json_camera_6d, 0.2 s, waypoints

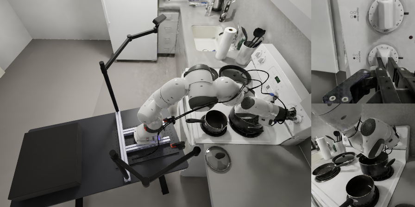R 787 84 928, 93 26 27, 37 -54 -76, 14. Camera 1004, 0 -60 -80
{"arm": {"position": [0.787, 0.084, 0.928], "rotation": [0.057, -0.803, 0.593, 0.369, -0.535, -0.760], "gripper": 0.014}}

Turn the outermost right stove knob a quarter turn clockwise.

{"arm": {"position": [0.791, 0.088, 0.930], "rotation": [0.065, -0.813, 0.578, 0.370, -0.518, -0.771], "gripper": 0.054}}
